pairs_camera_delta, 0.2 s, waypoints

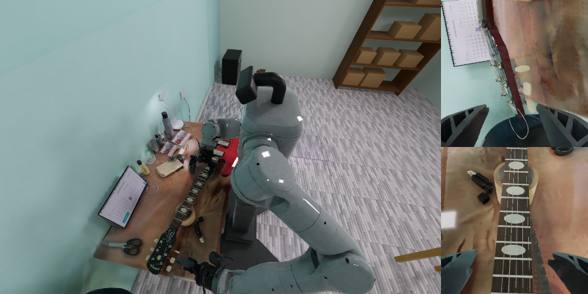R -104 151 888, -25 94 22, -93 -30 23, 78. L -150 460 662, -86 0 51, 32 78 54, 50. Camera 902, 0 -66 -75

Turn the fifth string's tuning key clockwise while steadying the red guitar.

R: position x=+1 y=-2 z=+2 rotation rx=+0.3 ry=+0.5 rz=-0.1 grip=+1 | L: position x=+0 y=-1 z=-2 rotation rx=+0.1 ry=-0.2 rz=+0.1 grip=+1
